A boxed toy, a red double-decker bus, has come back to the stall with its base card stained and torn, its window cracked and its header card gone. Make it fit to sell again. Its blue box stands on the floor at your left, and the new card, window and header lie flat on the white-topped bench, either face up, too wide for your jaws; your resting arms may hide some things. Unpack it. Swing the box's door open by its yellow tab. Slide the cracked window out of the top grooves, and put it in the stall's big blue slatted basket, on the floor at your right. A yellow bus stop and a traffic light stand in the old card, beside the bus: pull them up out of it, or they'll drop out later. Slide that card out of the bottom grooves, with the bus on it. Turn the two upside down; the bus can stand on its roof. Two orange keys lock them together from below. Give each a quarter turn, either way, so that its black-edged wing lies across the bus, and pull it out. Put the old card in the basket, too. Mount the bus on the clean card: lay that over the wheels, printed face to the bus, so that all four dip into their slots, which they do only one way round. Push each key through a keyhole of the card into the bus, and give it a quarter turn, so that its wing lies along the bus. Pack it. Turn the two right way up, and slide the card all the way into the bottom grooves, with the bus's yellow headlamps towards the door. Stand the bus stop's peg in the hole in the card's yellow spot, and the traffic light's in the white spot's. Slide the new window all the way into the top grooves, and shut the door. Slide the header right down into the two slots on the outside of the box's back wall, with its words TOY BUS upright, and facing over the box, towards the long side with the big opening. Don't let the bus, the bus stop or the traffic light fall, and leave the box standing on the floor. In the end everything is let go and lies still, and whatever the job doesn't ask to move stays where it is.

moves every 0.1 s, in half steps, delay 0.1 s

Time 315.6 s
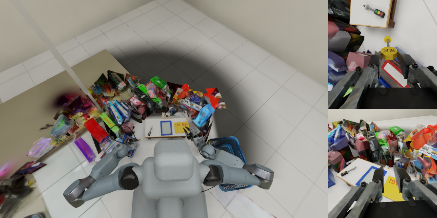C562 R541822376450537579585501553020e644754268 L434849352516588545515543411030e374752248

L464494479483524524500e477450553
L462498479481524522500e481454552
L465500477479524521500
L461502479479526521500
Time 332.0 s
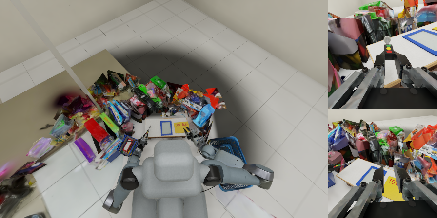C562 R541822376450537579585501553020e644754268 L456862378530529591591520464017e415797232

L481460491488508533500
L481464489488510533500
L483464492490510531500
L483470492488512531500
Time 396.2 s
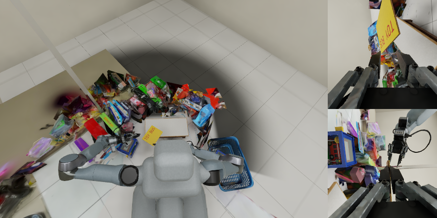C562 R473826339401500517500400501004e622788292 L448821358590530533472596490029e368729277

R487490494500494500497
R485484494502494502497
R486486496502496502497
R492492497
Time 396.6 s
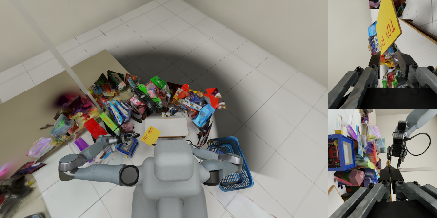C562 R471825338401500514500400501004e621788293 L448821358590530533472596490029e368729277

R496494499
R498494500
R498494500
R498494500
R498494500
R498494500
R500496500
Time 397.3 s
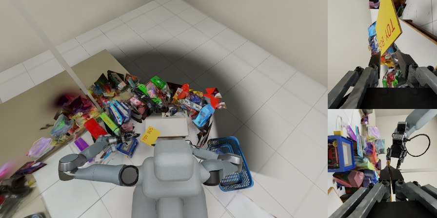C562 R470825337401500513500400501004e621788293 L448821358590530533472596490029e368729280

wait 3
L515506506506502485500
L529512510514502470500
L532530504512504467500
L526534501508502473500e544552623
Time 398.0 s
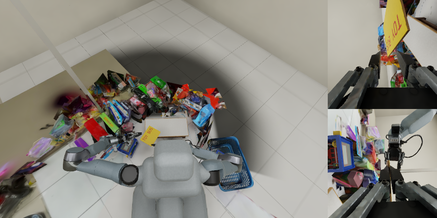C562 R470824337401500513500400501004e621788294 L453820360594509534491600499029e371733293

L516526502504502484500e537534586
L514520498501502496500
L514510504500500498500
L520502505
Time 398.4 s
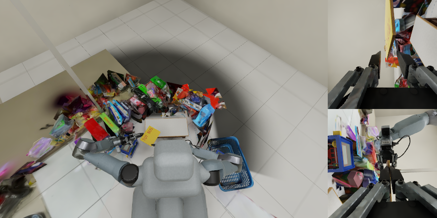C562 R470824337401500513500400501004e621788294 L456824361594501533498600501029e376738307

L517500506503500496500e514502528
L517500506e516500530
L516504502
L514500504
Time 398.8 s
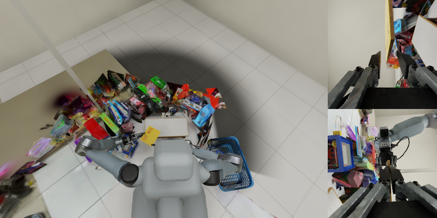C562 R470824337401500513500400501004e621788294 L459824363594500533499600503029e378739311

L514498502500500498500
L508498501
L504498501e507500511
L504498503500500498470e507500511
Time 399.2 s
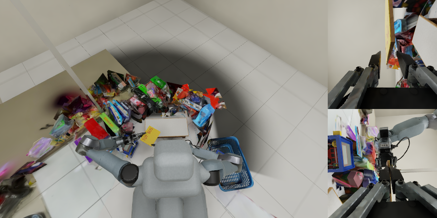C562 R470824337401500513500400501004e621788294 L461824363594499533500600503029e379739312

L502500500500502500470
L500500500500500500481
hold
hold
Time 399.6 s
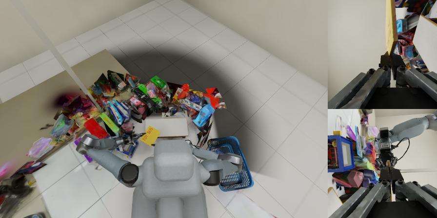C562 R470825337401500513500400501003e621788294 L461824363594499533501600503004e380739313

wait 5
R500500502498500500528
R500500502498500500528
R498500500500500500521
R500502500500500500506
hold
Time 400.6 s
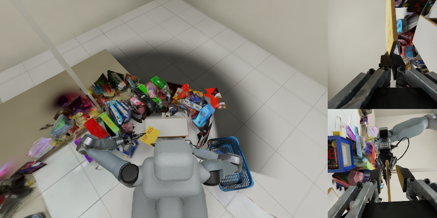C562 R470824337401499513501400501030e621788293 L461824363594499533500600503004e380739313

hold
hold
R529502496
R559502494
R574504492
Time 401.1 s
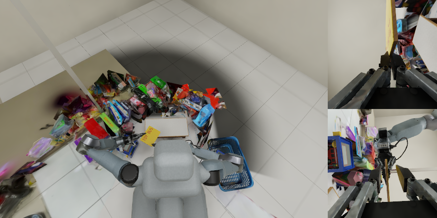C562 R476824337401499513501400501030e624785292 L461824363594499533500600503004e379739313

R549500493
R549496497 L480500495503498504497
R561490498 L461500491507496509497
R572494502 L449502489509496511497
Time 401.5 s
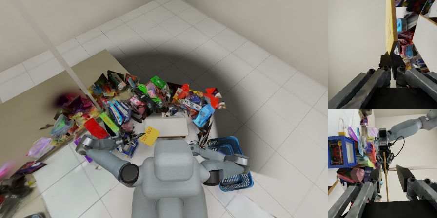C562 R488823336401499513501400501030e631778289 L457824362594501535497600505004e378738310

R551496499 L467500493505498509497
R550496501 L474498499507496511497
R561492498 L474498499512494516497
R572494502 L470498498512492518497
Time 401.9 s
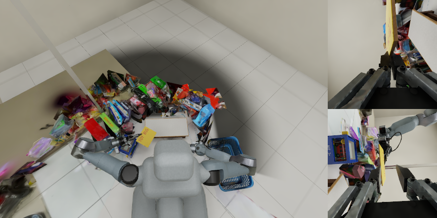C562 R500821336401499513501400501030e636770287 L450824361592507538488599511004e375734305

R550496501 L480496499509494511497e491480481
R552498503 L482494502509494511497e492480481
R563494500 L476498499510494515497
R574498504 L470498498512494516497
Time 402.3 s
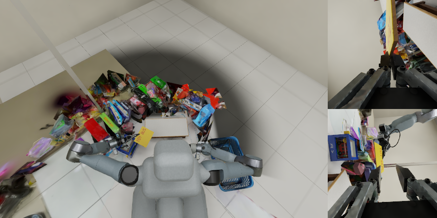C562 R512820336401499513501400501030e640762285 L445824361589514543477596517004e372729298

R552498501 L480498499509496511497
R522502501 L474498500512494518497
R504502499 L460498501517492526497
L451496502518490529497
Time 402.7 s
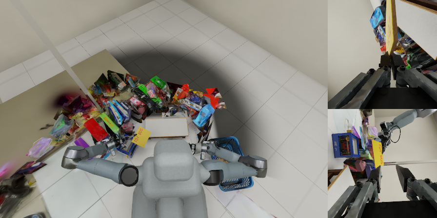C562 R519819337401499513501400501030e642757283 L438825360585523548462590523004e369728283

L455494506518490529497
L455494506518490529497
L454492510520492529497
L453486516520492531497
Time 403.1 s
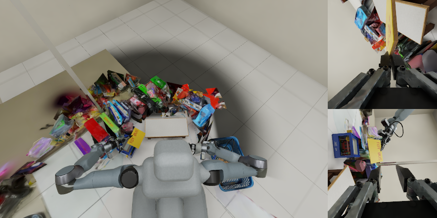C562 R519819336401499513501400502030e642757283 L429827359575535556442575530004e369733257

L452490514518494533497
L453498504514496532497
L453502504514496534497
L453504502514496534497
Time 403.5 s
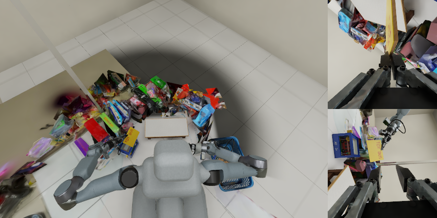C562 R519819336401499513501400502030e642757283 L418828361562547563424554535004e372738241

L453504502512498534497
L453506502510500534497
L453506502510500534497
L452510500509500536497
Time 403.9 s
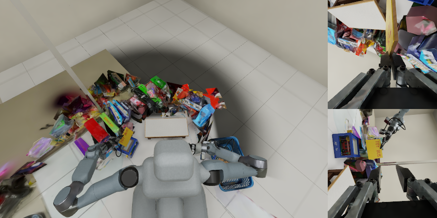C562 R519819336401499513501400502030e642757283 L408831361549556567413530538004e375738235

L452512500507500535497
L454518500505500535497
L454522500505502535497
L474514500504502519497
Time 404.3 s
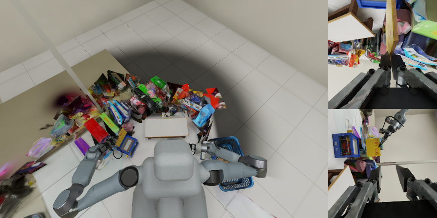C562 R519819336401499513501400502030e642757283 L398835360533564569408504539004e376737233

L490520501501500504497
L492532501
L492538499500500502497
L492530501
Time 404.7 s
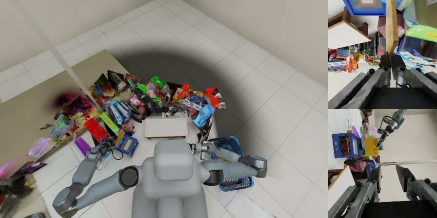C562 R519819336401499513501400502030e642757283 L396840361531564570408502540004e375736235

L494524499
L494520501500500502497
L494518501
L494516501
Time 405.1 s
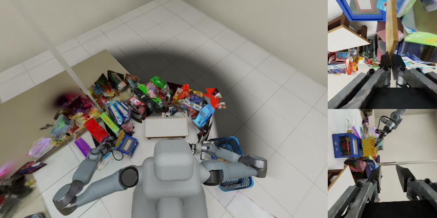C562 R519819336401499513501400502030e642757283 L396844361531564570408501540004e373736239

L494516501
L494516501
L496510501
L496504499
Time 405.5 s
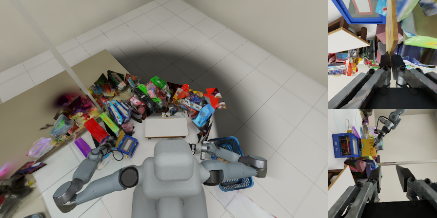C562 R519819336401499513501400502030e642757283 L395846361531564570408501540004e372736241

hold
hold
L498506502500500502497
L498512502
L498510500
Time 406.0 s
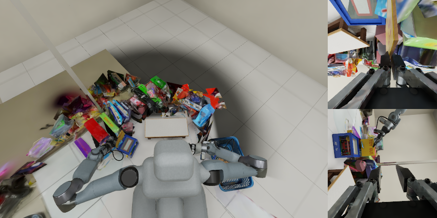C562 R519819336401499513501400502030e642757283 L395847361531564570408500540004e372736242

L498512500
L498514500
L498510500
L496510499
